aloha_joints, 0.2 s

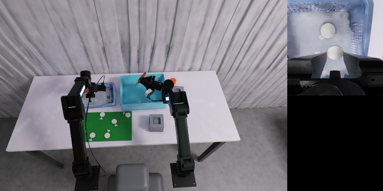R joints 4 151 92 78 -66 -74, 545 -43 205, 30 94 14, 8 12 -99, 26. L joints 5 145 116 -42 -1 94, 557 306 58, 33 2 -94, 94 2 33, 35. Camera -165 -30 1096, 55 -3 -83, -3 -100 1
[0.085, 2.531, 2.021, -0.730, -0.014, 1.644, 0.41, 0.071, 2.640, 1.600, 1.363, -1.147, -1.299, 0.31]

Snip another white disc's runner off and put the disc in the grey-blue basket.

[0.080, 2.589, 2.101, -0.804, -0.013, 1.617, 0.00, 0.071, 2.640, 1.600, 1.363, -1.147, -1.299, 0.30]
